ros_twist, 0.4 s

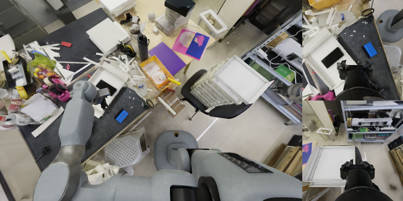R 449 -474 220, 36 -40 -85, -74 -67 0, 24. L 378 630 98, 6 2 -100, -94 -32 -6, 89. Camera 200 311 872, 25 0 -97, 1 -100 0

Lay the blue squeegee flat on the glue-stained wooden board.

right_twist: {linear: {x: 0.000, y: 0.000, z: 0.000}, angular: {x: 0.00, y: 0.00, z: 0.00}}
right_gripper: {position: 0.026}
left_twist: {linear: {x: -0.115, y: -0.060, z: 0.013}, angular: {x: -0.18, y: -0.04, z: 0.66}}
left_gripper: {position: 0.087}
